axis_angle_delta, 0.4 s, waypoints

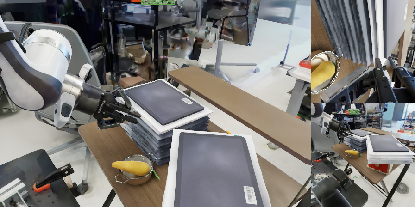R 543 95 165, 78 -33 -53, 51 -14 85, 15. Camera 240 -432 572, 50 70 -51, 81 -58 0

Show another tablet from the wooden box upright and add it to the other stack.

position: -6.1 -17.7 0.4; rotation: 0.02 0.09 -1.00 30.1; gripper: 1.3
